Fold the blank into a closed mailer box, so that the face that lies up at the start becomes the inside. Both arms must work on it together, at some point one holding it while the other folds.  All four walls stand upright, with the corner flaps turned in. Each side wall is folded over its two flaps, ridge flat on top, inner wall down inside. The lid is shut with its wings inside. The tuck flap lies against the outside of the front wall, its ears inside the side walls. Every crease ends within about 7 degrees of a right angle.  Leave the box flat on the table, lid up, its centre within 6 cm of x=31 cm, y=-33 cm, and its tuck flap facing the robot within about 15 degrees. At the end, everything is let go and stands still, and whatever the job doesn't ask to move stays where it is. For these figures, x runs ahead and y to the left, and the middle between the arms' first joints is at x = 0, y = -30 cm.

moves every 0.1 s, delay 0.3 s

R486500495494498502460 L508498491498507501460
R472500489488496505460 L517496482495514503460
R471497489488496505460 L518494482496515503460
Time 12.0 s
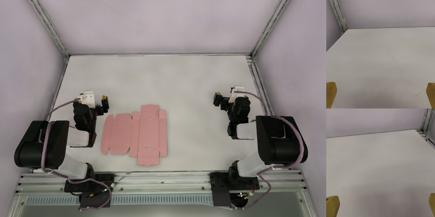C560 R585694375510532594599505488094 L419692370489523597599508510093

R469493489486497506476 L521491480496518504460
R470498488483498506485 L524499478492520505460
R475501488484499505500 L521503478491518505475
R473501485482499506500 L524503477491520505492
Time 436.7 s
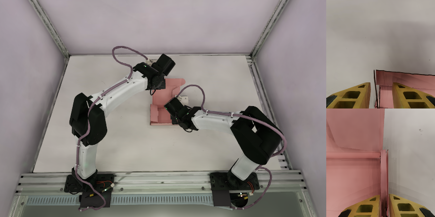C560 R525708353500581559600500500007 L492680380495580559600501507021

L495497493498499503500
L496492489498500503500
L497486487499500503500
L497480486
L499475484
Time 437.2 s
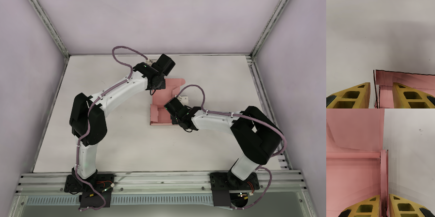C560 R525708353500581559600500500007 L492681379494581558600502507021

L499471483
L497472487
L495474491503498500500
L494478494503497500500
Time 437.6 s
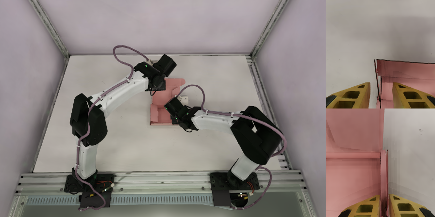C560 R525708353500581559600500500007 L492679376494583556600504506021

L494482495503497501500
L495483496503498500500
L495484496503498500500
L496485496503499500500
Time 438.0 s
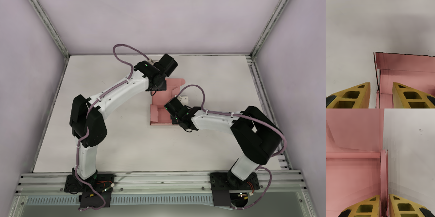C560 R525708353500581559600500500007 L493677375494583556600504506021

L497488498
L499493499
hold
L500502500
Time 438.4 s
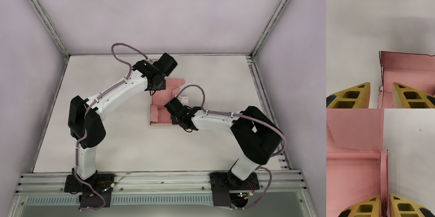C560 R525708353500581559600500500007 L491673374493581558600504507021

L501503500
L501503500
L501503500
L501503500
L501503501
L501503500
L500503501
L501502500
L500502500
L500502501
L500502501
L501502500
L500502501
L501502500
L500507504
L499512507
L499512507
L499516508499501501500
L499519508
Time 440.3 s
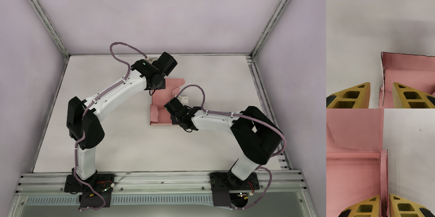C560 R525708353500581559600500500007 L491672374493581559600503508021

L498521508498502502500
L497521508498501502500
L496522508497501502500
L496522509497501502500
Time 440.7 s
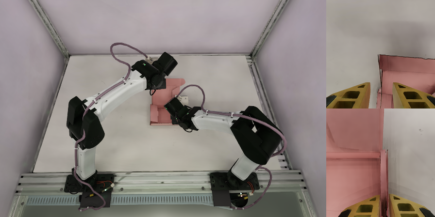C560 R525708353500581559600500500007 L492673375494580560600503507021

L496524510497501502500
L496526510497501502500
L497524508497501502492
L497520506497501502492
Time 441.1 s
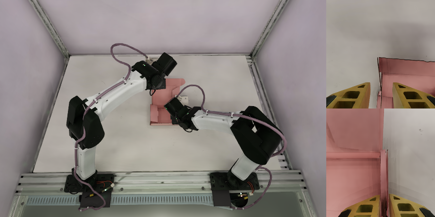C560 R525708353500581559600500500007 L492674376494580560600503507021

L498518505497501501500
L497517504497501501500
L497517504497501502500
L497517504496501502500
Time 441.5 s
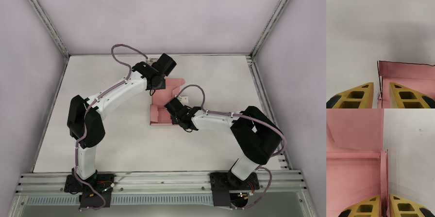C560 R525708353500581559600500500007 L492676377494579560600503506015

L498515503497501501500
L499510501
L501504500
L502499500
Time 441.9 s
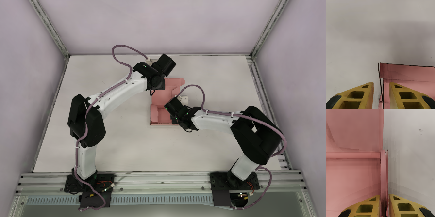C560 R525708353500581559600500500007 L491678378493580559600505506015

L501498501
hold
hold
hold
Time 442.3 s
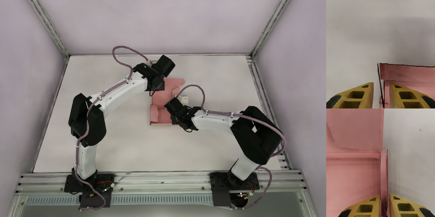C560 R525708353500581559600500500007 L491681378493581558600505505015

L499498500
L498498500
L497498500
L496498499
L496498499
L497498498
L498497498
L498497498
L498497498
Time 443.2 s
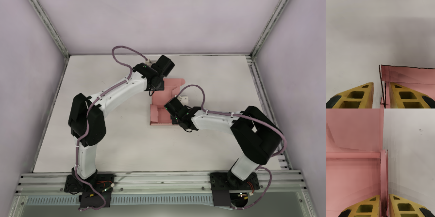C560 R525708353500581559600500500007 L490681378493581558600505505015

L498496498
L499494499
L500493500
L500493500
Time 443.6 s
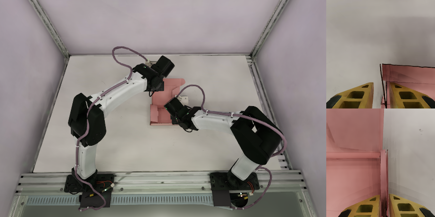C560 R525708353500581559600500500007 L490682378492582557600506505015

L500493500
L500493500
L500495500
L500497500
hold
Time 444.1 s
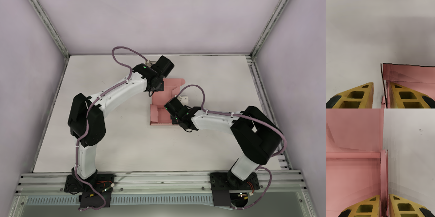C560 R525708353500581559600500500007 L490681378493581558600505505015

hold
hold
L500500500500499500486
L500500500500499500486
hold
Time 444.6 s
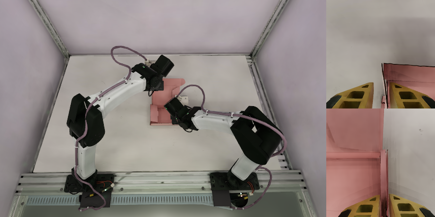C560 R525708353500581559600500500007 L490680378493581558600505505015

hold
hold
hold
hold
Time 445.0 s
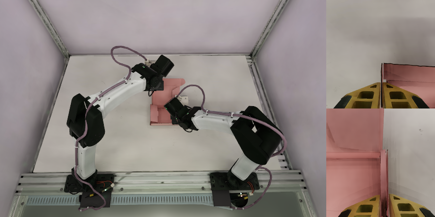C560 R525708353500581559600500500007 L490680378493581558600505505000

hold
L500500500500500500520
L500500500500500500520
L500500500500500500514
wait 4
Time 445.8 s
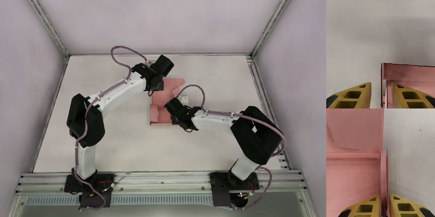C560 R525708353500581559600500500007 L490680378493581558600505505019

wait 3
R500500500500500500516
R500500500500500500516
R501499501501500500509
R502497502
R502497502
R501497501
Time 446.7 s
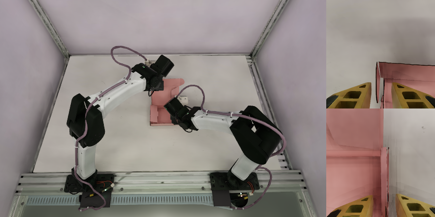C560 R524709352499582557600501501022 L490680378493581558600505505019

R501491499
R501483497
R502477495
R501470494
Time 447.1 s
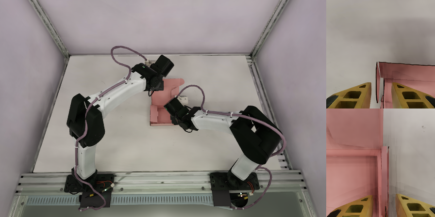C560 R524709352499582557600500501022 L490680378493581558600505505019

R502463498503501501500 L501495497
R505459503503501501500 L501490493
R507457512502495505500 L502485489
R508458518501487509500 L502481487
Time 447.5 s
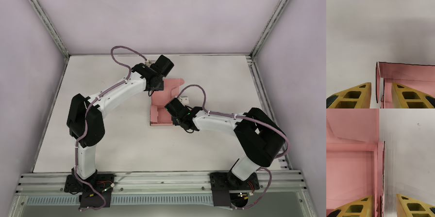C560 R526706349500583556600498502022 L490680378493581558600505505019

R509461522500481512540 L502483477
R505464522499476514540 L503487467502501500500
R498467520499472515529 L502502462504502499500
R494465521500469516509 L497518462505502500500
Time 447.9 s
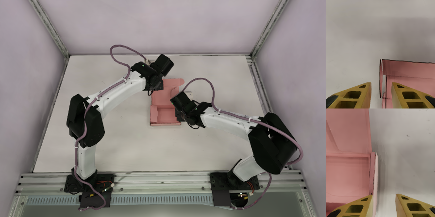C560 R531698353493583555600503507040 L489677376493582557600504506019

R492461522501468517505 L498529469506501499500
R492460522501468517500 L502529476509501497500
R492464520500467517500 L506527481511501495512
R494471517498467516500 L507526483512501494512
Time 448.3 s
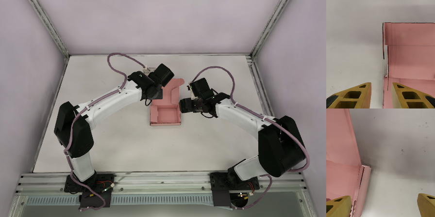C560 R536693361473584547595516526069 L488681362494581558600505503019

R495474513497467516500 L508526489513501494507
R496472512497468516500 L509529493513501494500
R496471511497468517500 L510531497511501494500
R496472509497470517500 L511530499510501494500
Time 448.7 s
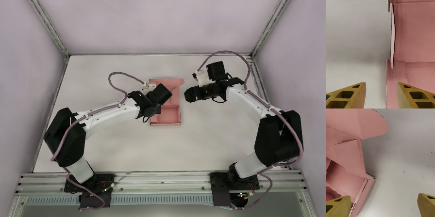C560 R539685370452580536583528548069 L488692354497578562600503501031

R494478501497476514500 L511520502508500495500
R491482499496477514500 L508514503506500497500
R488482500496479514500 L506510502504500499500
R488483505496480514500 L501513500503500502500
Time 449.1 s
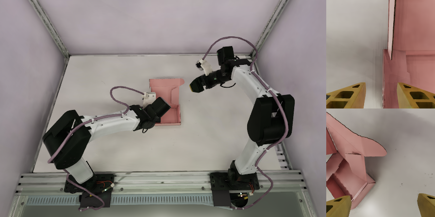C560 R540680379437574522566537566069 L489700352502574567600498499031

R492487500497486511500 L499515497501500503500
R491488495496489510500 L498516496501500504500
R490488494496490510500 L498516496500500504500
R489488500496490510500 L498514496500500503500
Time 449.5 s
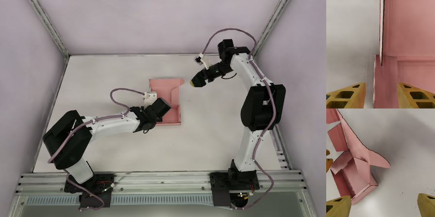C560 R538679383430570510552541575069 L491698354505571570600494499031

R488491501496491510500 L499507499
R489492499495491510500
R488491498495491510500
R489490497496493509500
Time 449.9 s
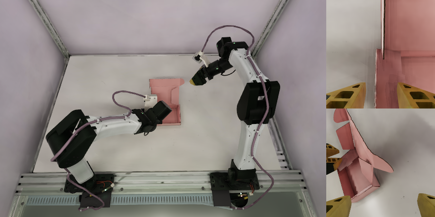C560 R537678384426568501542544579069 L491703353502572570600498499031

R491490494496495508500
R493491492495497507500
R494490494496499507500
R494491496496499507500
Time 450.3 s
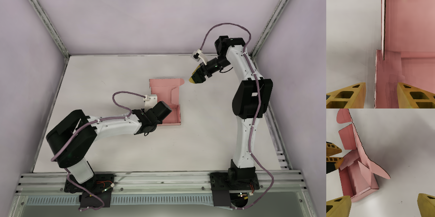C560 R535678386425566496536546581069 L491702353503571570600497499031

R494492496496499507500
R494493497497499506500
R496496497498500504500
R498497498
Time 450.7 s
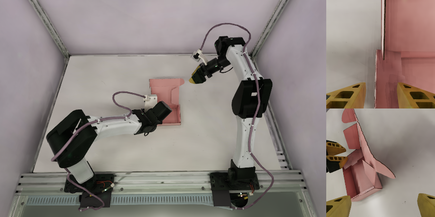C560 R535677385423564494534548581069 L491702353502571570600497499031

hold
hold
hold
hold
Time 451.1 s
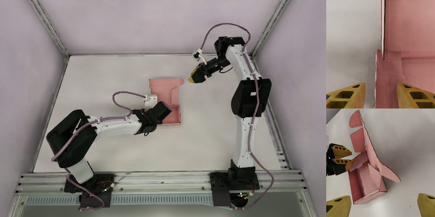C560 R533676384421560492531551580069 L491702353502571570600497499031

L501505499
L503510499
L503514500
L504514500
L503508501
R500498501 L503506501501500499496
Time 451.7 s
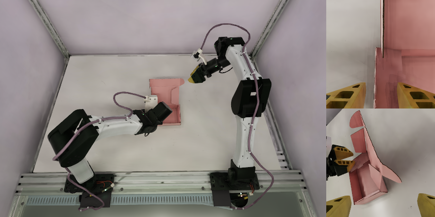C560 R533676384421560492531552580069 L491704353502572570600498499031

R500498501 L502505501
R501498501 L500506501501500499495
R501498501 L499506501
R500498501 L498505501501500499495
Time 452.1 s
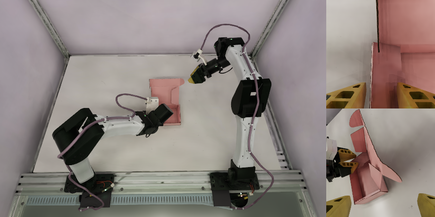C560 R533677384421560492531552579069 L492708353502572569600498499028

R500498501 L497504501
R500498501 L496503501501500499495
R501498501 L496502501501500499495
R501498501 L496501502501500499495
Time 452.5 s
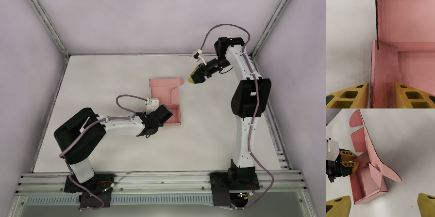C560 R533677384421560492531552579069 L492709352502572570600498499023

R501498501 L496500503501500499495
R500498501 L496499503501500499495
L497498502501500499495
R500498501 L498498502501500499495
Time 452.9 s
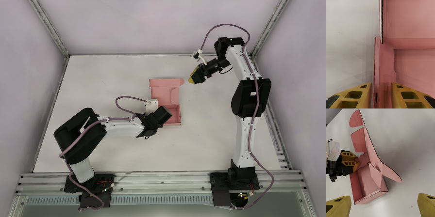C560 R533677384421560492531552579069 L491710352502572570600498499017

R501498501 L499498502501500499495
L498498502
L498498503
L499498502
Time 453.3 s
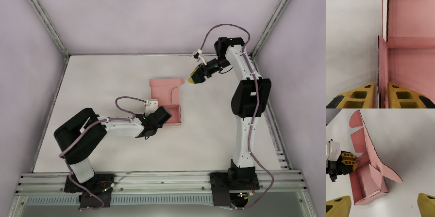C560 R533677384421560492531552579069 L491711352502572570600498499007

L499498502
L498498502500500500508
L499498501
L499498501
